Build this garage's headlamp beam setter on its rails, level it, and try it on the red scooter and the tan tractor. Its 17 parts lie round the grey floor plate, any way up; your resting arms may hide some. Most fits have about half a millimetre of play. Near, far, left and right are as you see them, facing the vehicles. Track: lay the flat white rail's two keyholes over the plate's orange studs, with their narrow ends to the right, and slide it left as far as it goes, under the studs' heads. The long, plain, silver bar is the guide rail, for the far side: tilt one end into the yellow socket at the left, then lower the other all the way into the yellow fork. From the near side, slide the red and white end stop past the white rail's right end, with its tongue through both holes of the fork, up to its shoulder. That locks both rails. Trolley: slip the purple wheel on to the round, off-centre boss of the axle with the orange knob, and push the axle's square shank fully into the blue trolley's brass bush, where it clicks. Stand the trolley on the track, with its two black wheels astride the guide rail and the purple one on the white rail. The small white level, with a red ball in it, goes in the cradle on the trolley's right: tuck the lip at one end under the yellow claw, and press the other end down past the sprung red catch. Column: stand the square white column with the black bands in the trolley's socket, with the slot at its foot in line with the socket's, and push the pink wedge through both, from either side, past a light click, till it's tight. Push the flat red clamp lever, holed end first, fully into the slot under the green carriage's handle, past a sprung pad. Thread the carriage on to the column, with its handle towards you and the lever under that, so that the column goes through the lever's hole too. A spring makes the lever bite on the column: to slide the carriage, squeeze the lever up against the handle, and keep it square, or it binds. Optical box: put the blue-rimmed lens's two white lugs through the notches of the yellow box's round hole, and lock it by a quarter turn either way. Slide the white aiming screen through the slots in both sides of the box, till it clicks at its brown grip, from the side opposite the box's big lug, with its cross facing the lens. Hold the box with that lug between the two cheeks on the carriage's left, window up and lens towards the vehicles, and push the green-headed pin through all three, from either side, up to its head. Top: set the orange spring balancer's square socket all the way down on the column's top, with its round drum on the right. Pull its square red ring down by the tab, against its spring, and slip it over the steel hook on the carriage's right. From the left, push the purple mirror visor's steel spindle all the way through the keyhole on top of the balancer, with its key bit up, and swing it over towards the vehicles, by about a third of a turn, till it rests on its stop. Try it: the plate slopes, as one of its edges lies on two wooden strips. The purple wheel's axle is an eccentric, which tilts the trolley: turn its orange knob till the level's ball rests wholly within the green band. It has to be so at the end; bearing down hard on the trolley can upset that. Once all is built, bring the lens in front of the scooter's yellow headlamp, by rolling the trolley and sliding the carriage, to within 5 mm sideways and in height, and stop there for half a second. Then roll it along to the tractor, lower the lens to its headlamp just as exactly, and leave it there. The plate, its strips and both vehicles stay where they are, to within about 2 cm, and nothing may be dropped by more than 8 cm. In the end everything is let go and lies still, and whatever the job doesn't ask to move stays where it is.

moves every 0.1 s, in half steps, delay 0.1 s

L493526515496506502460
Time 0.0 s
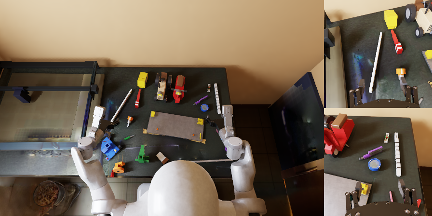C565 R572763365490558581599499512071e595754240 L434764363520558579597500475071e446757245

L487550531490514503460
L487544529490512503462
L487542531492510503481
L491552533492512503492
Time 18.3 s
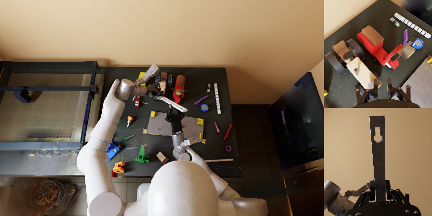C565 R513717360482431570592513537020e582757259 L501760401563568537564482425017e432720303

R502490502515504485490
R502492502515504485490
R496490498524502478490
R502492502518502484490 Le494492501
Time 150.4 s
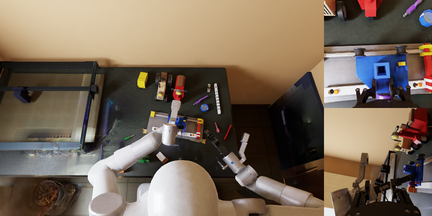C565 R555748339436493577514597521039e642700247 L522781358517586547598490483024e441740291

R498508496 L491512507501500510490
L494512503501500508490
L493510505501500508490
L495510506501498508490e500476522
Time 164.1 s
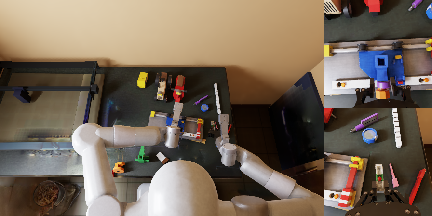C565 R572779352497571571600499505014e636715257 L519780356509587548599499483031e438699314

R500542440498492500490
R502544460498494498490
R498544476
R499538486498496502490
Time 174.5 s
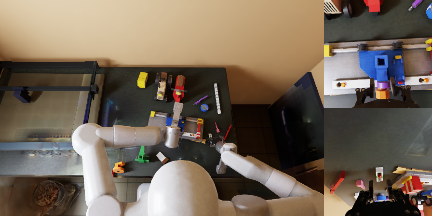C565 R571791341494586550401500488025e636714260 L519780356509587548599499483031e438699314

R497520510
R499516510
R499512508
R499512508
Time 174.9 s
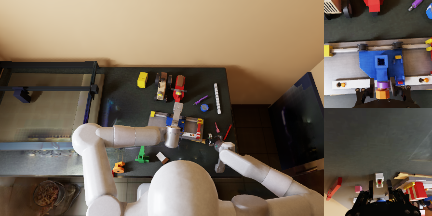C565 R571794343494587550401500488025e635716261 L519780356509587548599499483031e438699314

R497512508
R499510506
R500506504
R500504502500500500475
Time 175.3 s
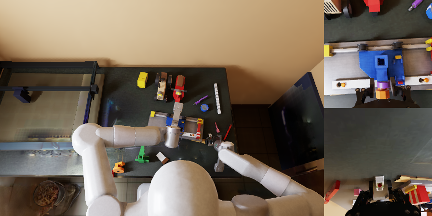C565 R571796344494587550401500488025e634717262 L519780356509587548599499483031e438699314

R500504502500500500475
R500502502500500500486
R500502500500500500488
R500502500500500500488
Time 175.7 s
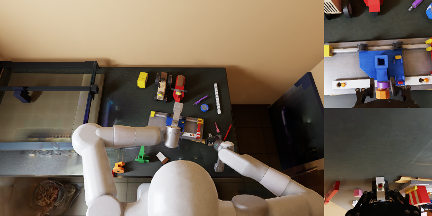C565 R571797344494586550401500488013e634717262 L519780356509587548599499483031e438699314

R500502500500500500488
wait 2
R500466500
R500432500
R501442508
R503474510
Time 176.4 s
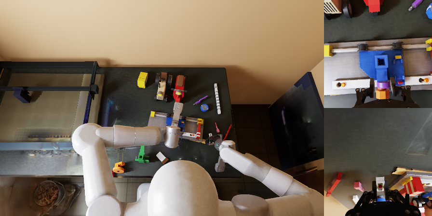C565 R570790344494587549401499488013e635715262 L519780356509587548599499483031e438699314

R502494502
R502496502
R502496502
R500496502
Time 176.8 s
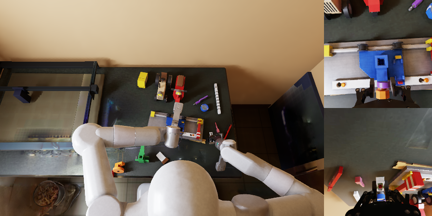C565 R571789344494587549401500488013e635715262 L519780356509587548599499483031e438699314

R500496502
R500496502
R500496502
R500496502
R500496502
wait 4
R469478509494506499490 L475476490508502499500
R438456518488512499490 L450450479514504497500
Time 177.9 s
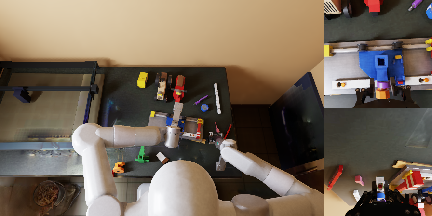C565 R571788344495587548401500489013e634716263 L519779355509587549599499483031e436699313

R415446532492510503490 L429462489514502497500
R421452533494508503490 L428482501512502497500
R435462526496506504490e469472590 L431496504508500499500
R435466526496506502490 L437498506506500499500
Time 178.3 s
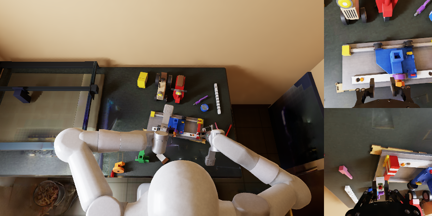C565 R557780347498591541400499497013e625722277 L506773354512582557598499481031e423695308

R442462535496508498490 L437500508508500499500
R444460537498508498490 L439502508508500501500
R442468537498508498490 L449502503506500501500
R435480532494510499490 L458498502506502499500
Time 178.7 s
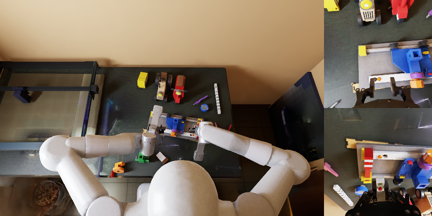C565 R546776351500594535400499504013e619708295 L495773355513578561598499480031e413693301

R437484530494508499490 L464498503
R448504523494508499490e441466551 L478500500
R460522516494508499490e448476537 L494498501
R469526513494506497490
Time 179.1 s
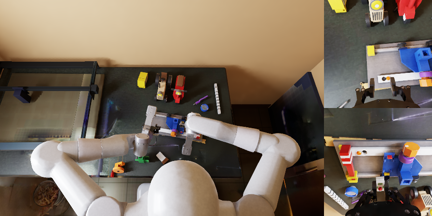C565 R534775355502595530401499510013e608700307 L489773356514577563598499479031e409692297

R475520510494506497490
R484514504
R492518501e483470514
R496522498498502500490e485462513
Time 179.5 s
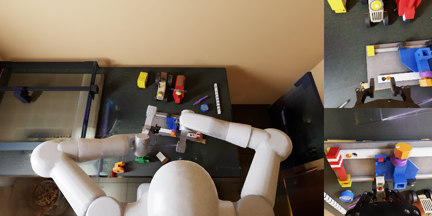C565 R530779356503596526401500514014e601699311 L489773356514577563598499479031e409692297

R503512508500502498490
R499510506
R500514502498504500490e485476509
R498516500e481468510
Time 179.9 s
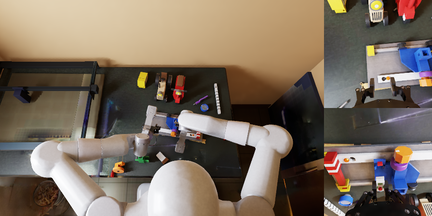C565 R530782356503597525401499515013e599695312 L489773356514577563598499479031e409692297

R501510508
R500508504
R500506500
Re492486503
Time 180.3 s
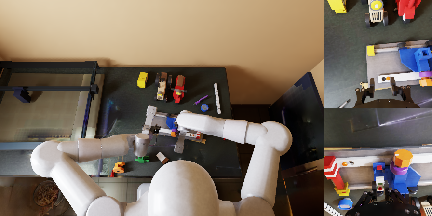C565 R529783357504597525401500516013e597691314 L489773356514577563598499479031e409692297

Re492486503
R504500504
hold
hold
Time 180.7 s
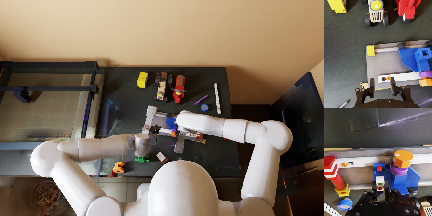C565 R529784357504597525401500516013e597690314 L489773356514577563598499479031e409692297

hold
R500502500
hold
R500506502
R500512502e483480506
R500516500e481476508
R504512504
R503508510504502498490
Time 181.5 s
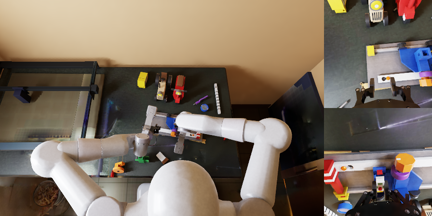C565 R529786357504597525401500516013e595687315 L489773356514577563598499479031e409692297

R503508512508502497490
R501506508506500499490
R500508502514500497490e487486505
R500508502527500494490e484484504
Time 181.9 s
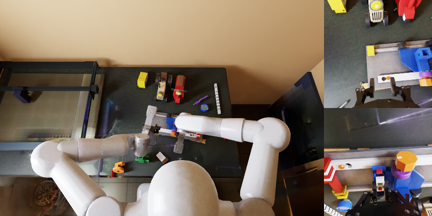C565 R530787359505595530402500517013e593687315 L489773356514577563598499479031e409692297

R500508498533498493490
R500510496531498495490
R500508496516498496490
R500504496
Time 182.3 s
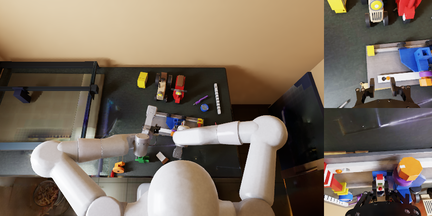C565 R530789359508587548401500517013e591686316 L489773356514577563598499479031e409692297

hold
hold
hold
hold
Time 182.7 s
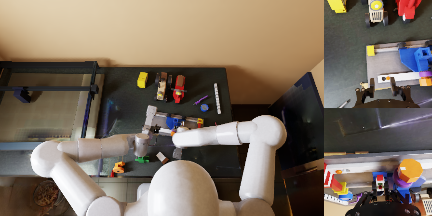C565 R530789359509587549401500517013e590686316 L489773356514577563598499479031e409692297

hold
hold
hold
hold
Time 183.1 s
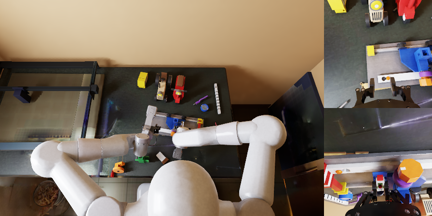C565 R530789359509587549401500517013e590686316 L489773356514577563598499479031e409692297

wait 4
R500502500500500500514
R500500500500500500507
R500500500500500500505
hold
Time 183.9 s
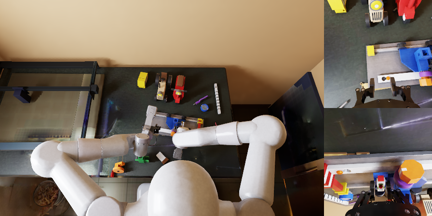C565 R530789358509587549401501517021e590686316 L489773356514577563598499479031e409692297

hold
hold
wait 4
R496470482
R493440465
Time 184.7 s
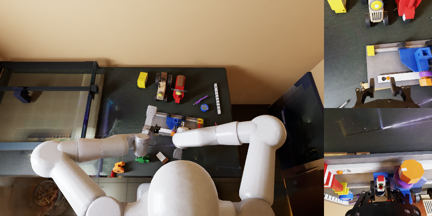C565 R530789358509587549401501517020e590686316 L489773356514577563598499479031e409692297

R492450479
R496478498e498478500
Re496488500
hold
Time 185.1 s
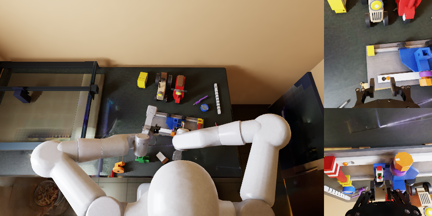C565 R529782354509587549401501517020e591681316 L489773356514577563598499479031e409692297

hold
hold
R519484494 L526506484500500498512
R538466485 L551512471496498498512
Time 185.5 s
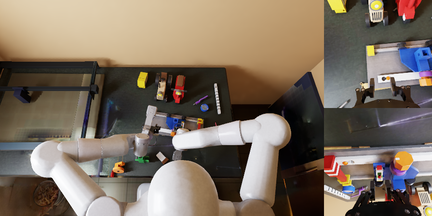C565 R529781354509587549401501516020e592680316 L490773356514576563598499480033e409693297

R545460488 L562516462494500497509
R557474497e540456478 L562512464496500498500
R568486506e547462472 L562514462494500497500
R569488511 L562514464494502495500
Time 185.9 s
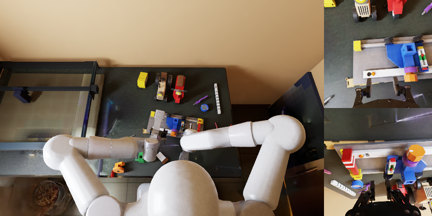C565 R538776352508587549401500516020e599674312 L501775349514578561598498481043e417696303

R561492510 L555518473496500496500
R554496507 L544520480496498498500
R546498506 L540520484
R538498506 L531516487496500500500e536498519
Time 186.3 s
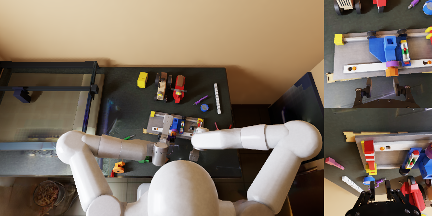C565 R550775353509587549401501516020e608671307 L511778344515579559598495481043e425700308

R524498504e528512483 L521512492e529488517
R520498502e528516485 L512510503
R516502500 L507512507500498498500
R518500500 L508514505
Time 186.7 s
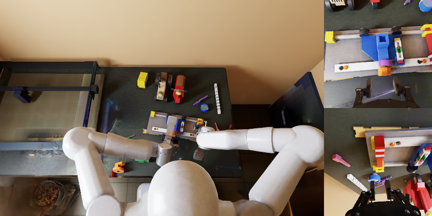C565 R555774354509586550401501517020e613672303 L515780343516580558598495481043e430700311

R514498499 L508514503498500500500e517488510
R514498499 L508514501e519482512
R514498501e519512486 L505508507500500500500
R516498502e521514486 L503512506
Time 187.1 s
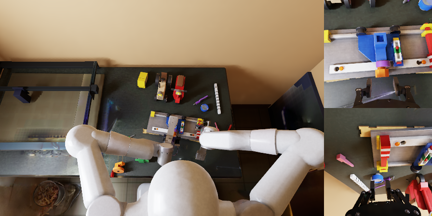C565 R557774354509586549401501516020e616672302 L517783344516581557598494481043e433699312

R510502499 L504510504
R504502498 L502506500e510490505
L500504498e508490505
hold
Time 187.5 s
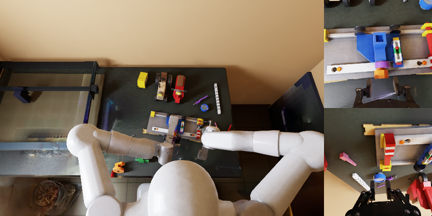C565 R559774354509586549401501517020e618674300 L517784344516581557598493481043e434699313

hold
hold
L501508506
L503516512
L501514508
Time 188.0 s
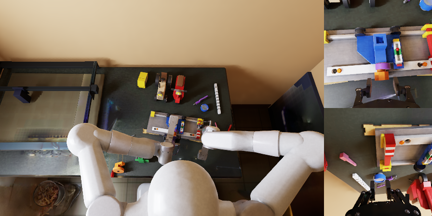C565 R559774354509587549401501517020e618674300 L517785346516580557598493481043e435698313

L502514504
L503514506e512494505
L501516506e514494505
L501512508
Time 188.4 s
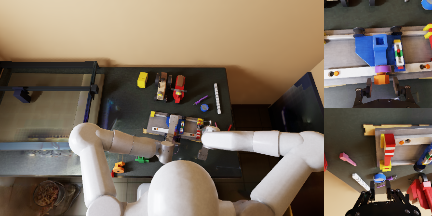C565 R559774354509587549401501517020e618674300 L518788347516581557598493481043e436698313

L499508506
L502508504
L502512504
L500510502
